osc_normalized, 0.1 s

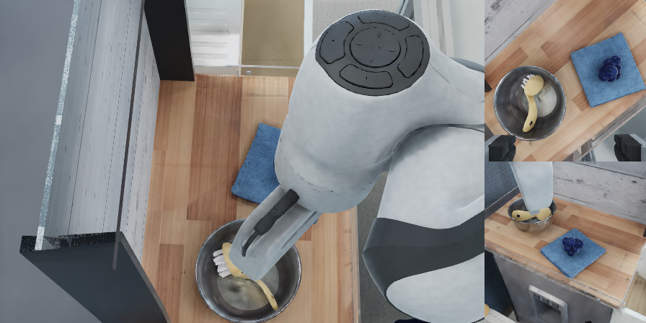R 334 68 131, 7 8 -99, -64 -76 -11, 76. Camera 387 279 798, 2 -37 -93, -100 -5 0

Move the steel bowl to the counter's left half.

[0.004, -0.003, -0.019, -0.002, 0.005, -0.001, -1.00]
